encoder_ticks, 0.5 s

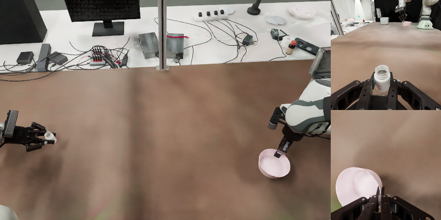R joints 9 -9 4 -161 19 142 -55, 315 -426 88, -18 16 -97, 75 -61 -24, 5. L joints 28 27 -2 -128 -61 105 156, 464 518 81, 8 -90 -42, -100 -9 0, 34. Camera -123 69 954, 63 -5 -78, -7 -100 0
2148,1948,2095,221,2261,3661,1425,5,2361,2360,2021,595,1355,3248,3818,34

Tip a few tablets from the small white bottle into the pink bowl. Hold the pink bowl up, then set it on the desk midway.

2157,1965,2103,245,2263,3658,1448,0,2348,2347,2013,580,1341,3267,3787,0
